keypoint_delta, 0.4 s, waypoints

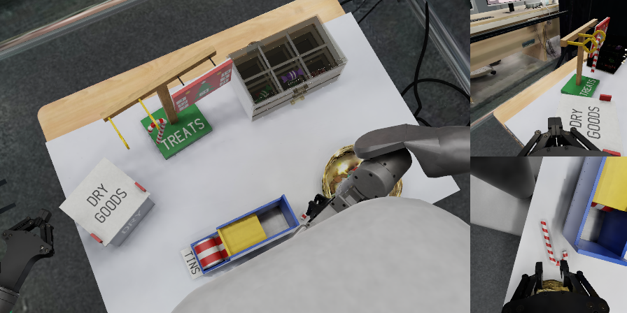R 163 911 113, -22 95 -21, -70 -1 72, 24. L -339 826 124, 32 20 92, 94 1 -33, 0. Camera 1012, 0 96 27, 100 0 0

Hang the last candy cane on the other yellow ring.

R490587489499499498499499498 L500500500500500500500500500
